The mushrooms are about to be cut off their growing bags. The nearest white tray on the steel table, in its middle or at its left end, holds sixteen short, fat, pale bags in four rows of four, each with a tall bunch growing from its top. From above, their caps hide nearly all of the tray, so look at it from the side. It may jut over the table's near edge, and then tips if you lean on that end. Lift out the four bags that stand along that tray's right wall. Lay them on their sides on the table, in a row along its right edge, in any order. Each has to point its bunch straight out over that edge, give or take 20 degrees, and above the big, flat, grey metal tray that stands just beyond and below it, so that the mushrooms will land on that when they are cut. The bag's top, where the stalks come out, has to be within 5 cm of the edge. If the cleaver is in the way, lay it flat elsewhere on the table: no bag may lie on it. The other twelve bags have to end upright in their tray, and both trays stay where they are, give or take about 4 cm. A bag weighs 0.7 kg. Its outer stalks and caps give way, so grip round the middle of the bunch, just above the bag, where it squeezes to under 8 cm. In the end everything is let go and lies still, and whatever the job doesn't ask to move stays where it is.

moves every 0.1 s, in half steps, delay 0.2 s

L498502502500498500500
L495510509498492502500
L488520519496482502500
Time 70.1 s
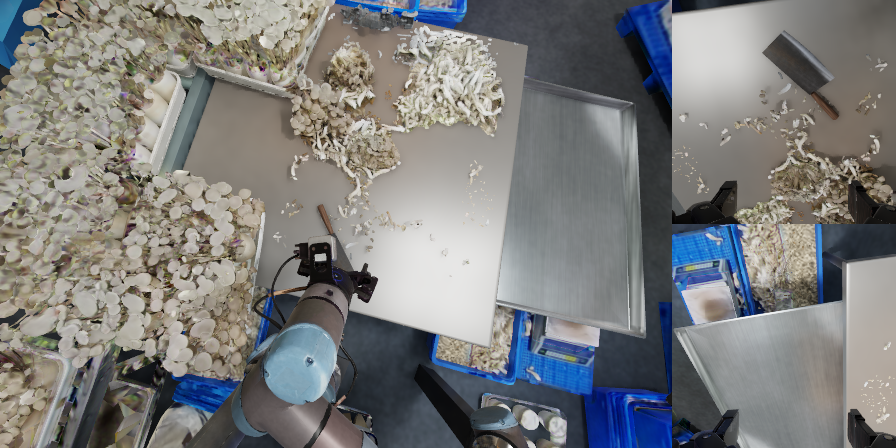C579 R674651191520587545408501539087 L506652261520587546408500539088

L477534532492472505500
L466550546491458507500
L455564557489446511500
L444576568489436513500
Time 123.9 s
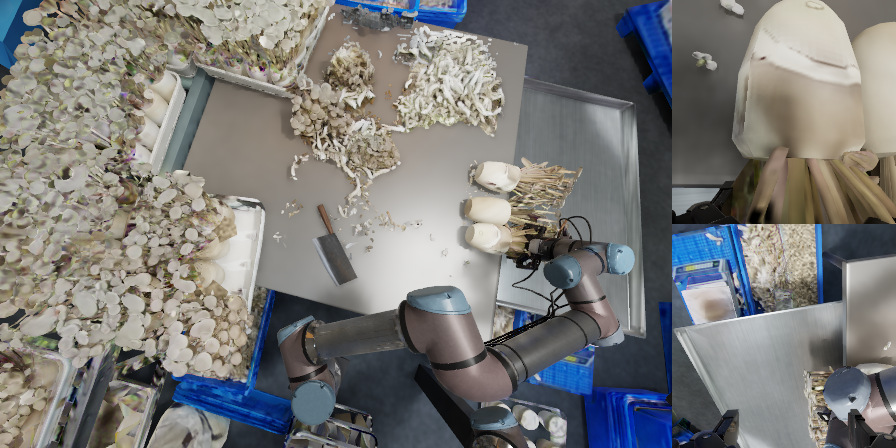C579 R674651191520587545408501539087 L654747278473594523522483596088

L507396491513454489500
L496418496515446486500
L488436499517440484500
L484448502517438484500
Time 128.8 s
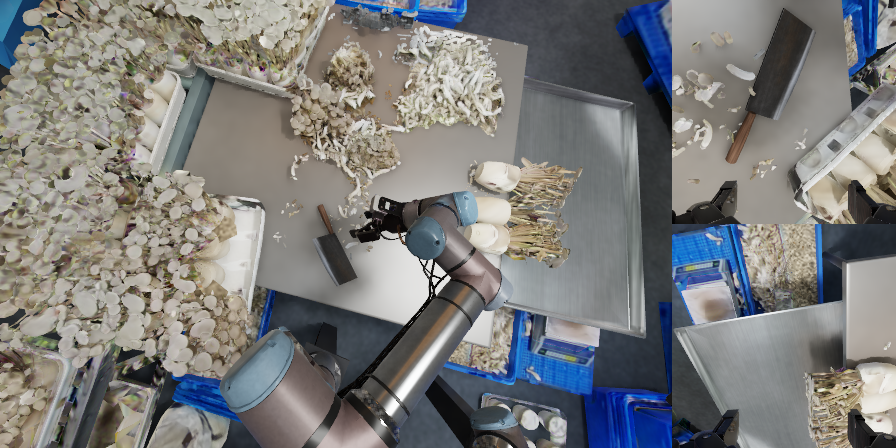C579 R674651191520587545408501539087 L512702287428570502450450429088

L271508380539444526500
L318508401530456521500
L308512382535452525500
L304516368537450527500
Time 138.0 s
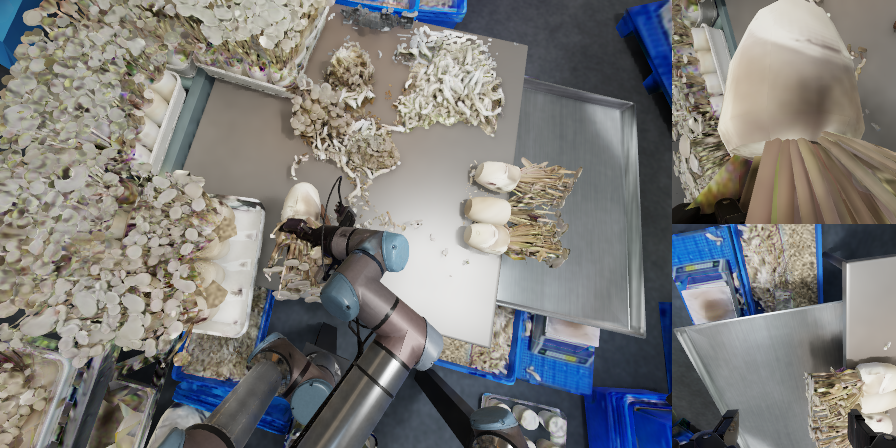C579 R674651191520587545408501539087 L472682279424562521552576462068

L723540561564458454490
L730542552562456452490
L735546541560454452490
L738548533555454450490
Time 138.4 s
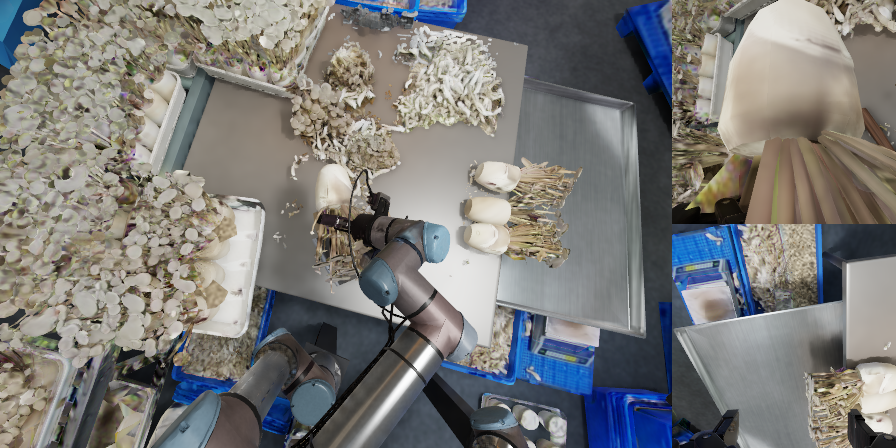C579 R674651191520587545408501539087 L498686288432568527570572494068

L741552523553452449490
L742554512551452449490
L743558500547452447490
L742560490543452448490
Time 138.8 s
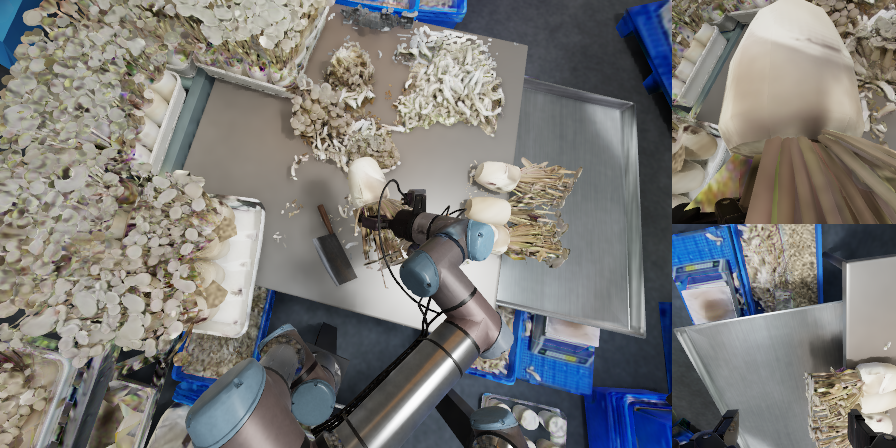C579 R674651191520587545408501539087 L526692292441574532581554524068

L739562481541452448490
L736562471537450448490
L731564461533450449490
L727564454531450449490
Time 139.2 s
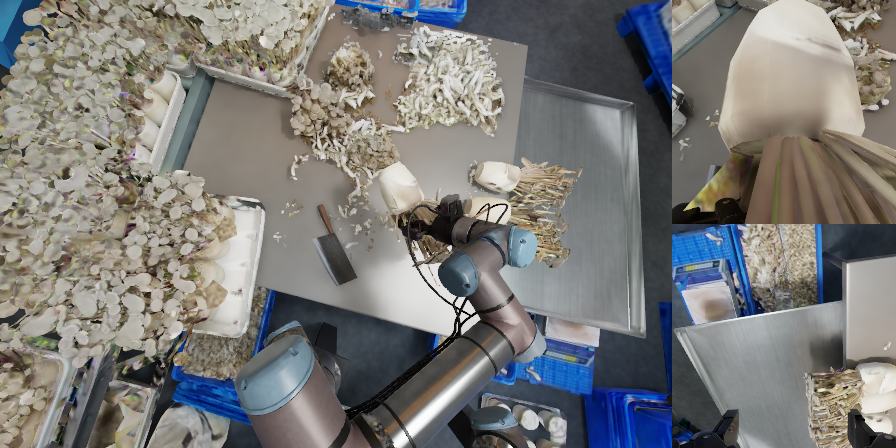C579 R674651191520587545408501539087 L555699292451580536583528549068

L720566446527452449490
L713566439523452451490
L705566434521454452490
L696564429518456454490
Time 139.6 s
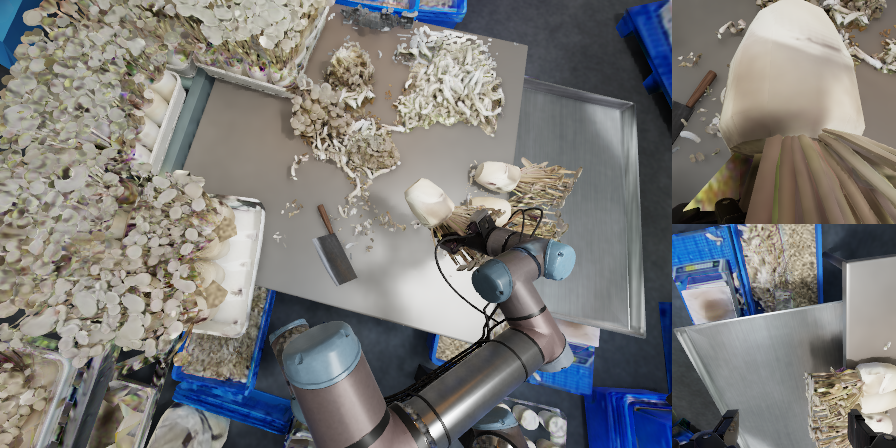C579 R674651191520587545408501539087 L583706287461584538574503568068

L685562424516456456490
L673560423512458459490
L663560422510460461490
L651558421508462463490
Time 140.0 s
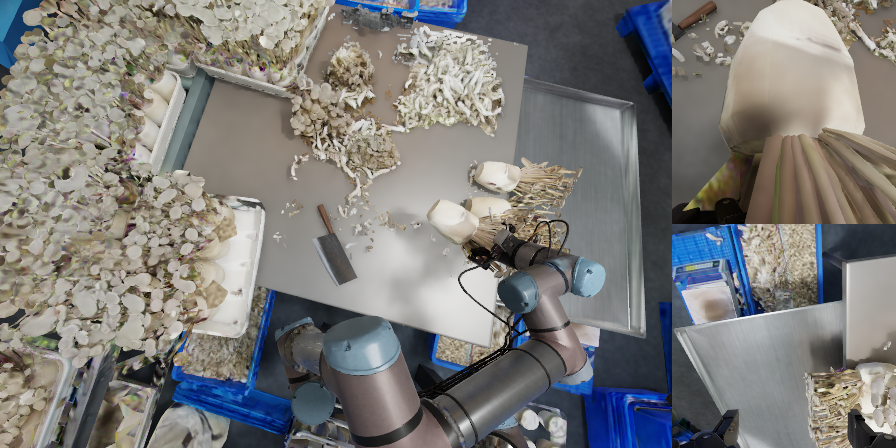C579 R674651191520587545408501539087 L607714279471587539558484580068

L639554422507464467490
L625550425505468469490
L614546429503470474490
L600544434504474476490
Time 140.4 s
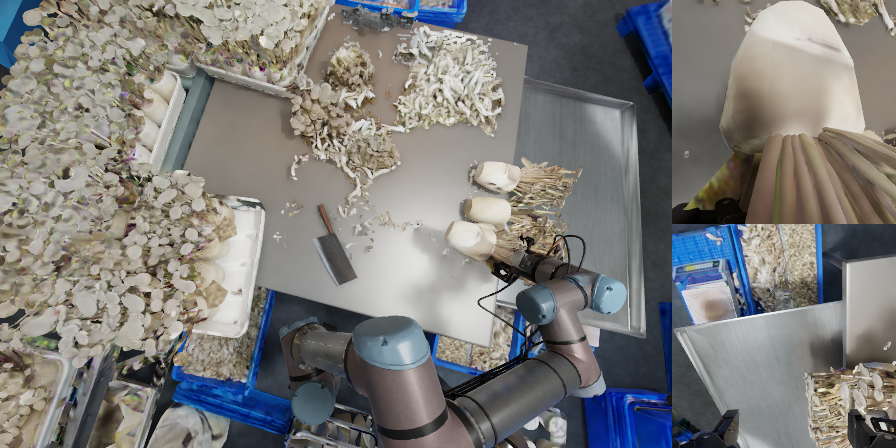C579 R674651191520587545408501539087 L625720269478590538541473587068

L588538439502476478490
L575534446502480482490
L562528456500484484490
L549524465501486488490
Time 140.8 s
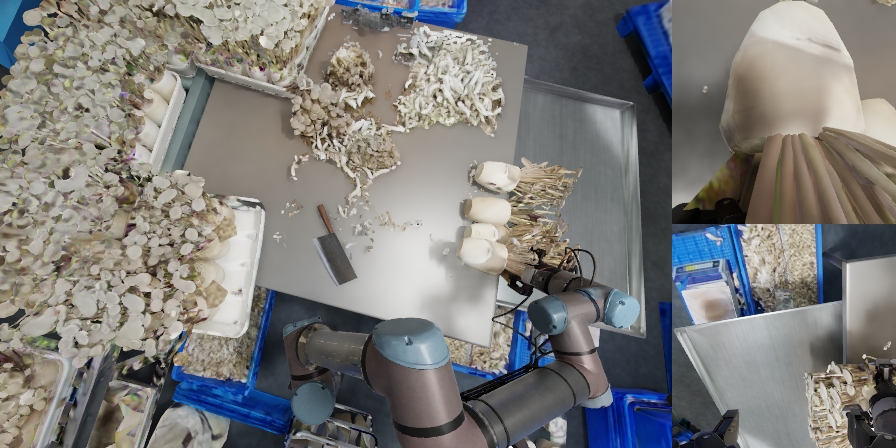C579 R674651191520587545408501539087 L638725261484591537528468591068

L534518475499490492490
L523512484499494494490
L513508491
L508504495
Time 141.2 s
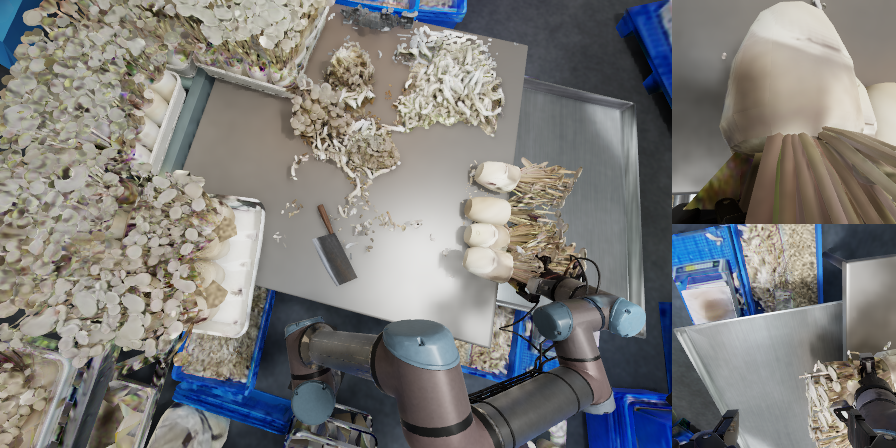C579 R674651191520587545408501539087 L644728256486592537520466592068

L504504498
hold
L504514500
L504526500
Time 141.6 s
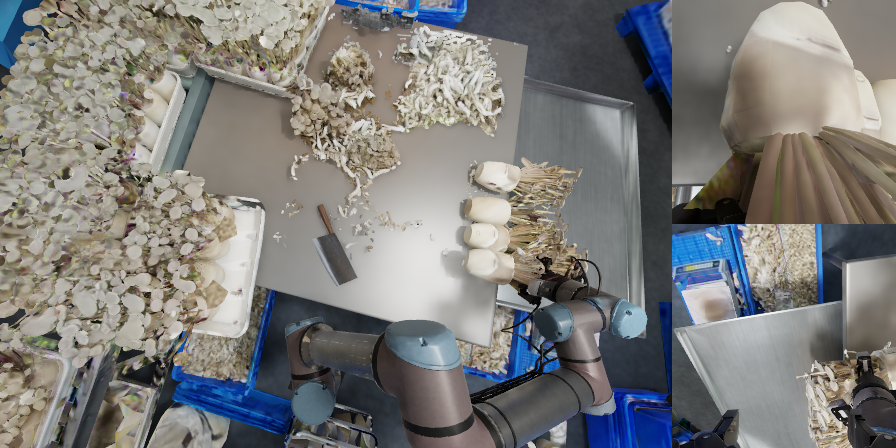C579 R674651191520587545408501539087 L645729256487592536519466592068

L506536499
L506544499
L506548497
L506550497
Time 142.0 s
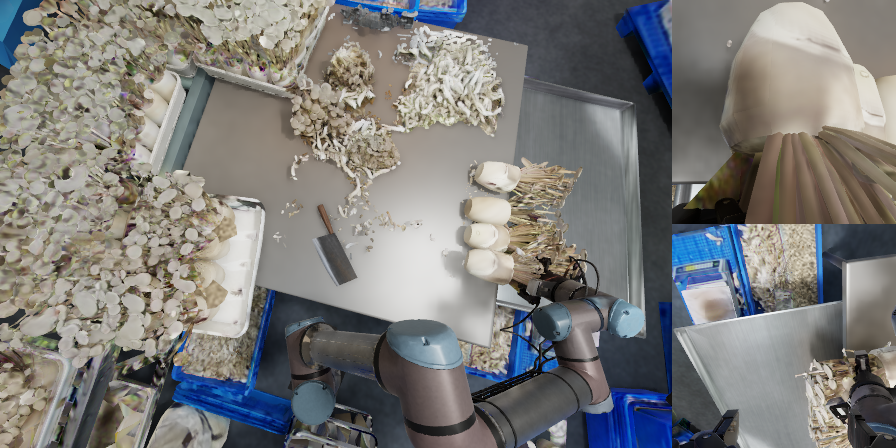C579 R674651191520587545408501539087 L646731255487592536519466592068

L506544497
L506544497
L506546499
L506548499
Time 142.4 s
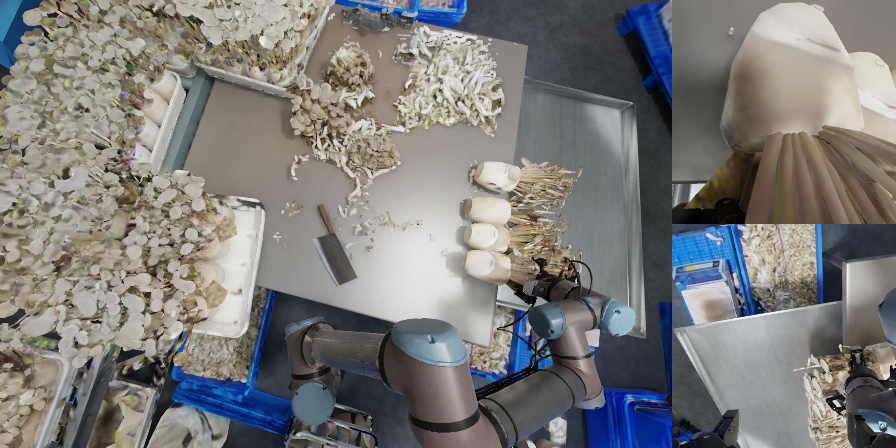C579 R674651191520587545408501539087 L647737255487592536519466592068

L506548499
L506550497
L506550497
L506546497
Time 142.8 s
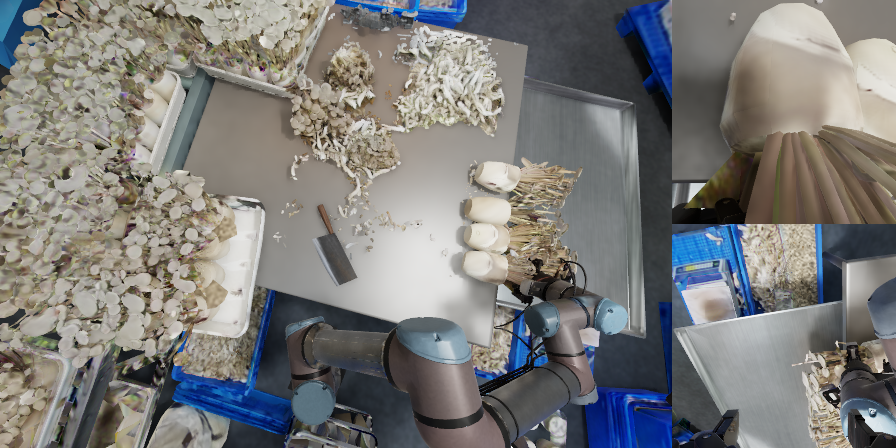C579 R674651191520587545408501539087 L648742255488592536519466592068

L504534498500500502520
L502522500500500502520
L500512500500500502520
L500506500500500502520
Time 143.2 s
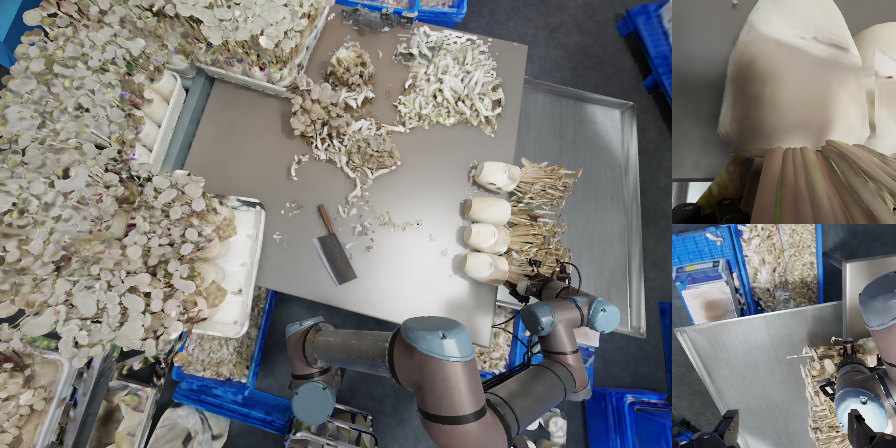C579 R674651191520587545408501539087 L649747255487592536519466592068

L504458483500500500520
L511416467
L505374467
L500342476
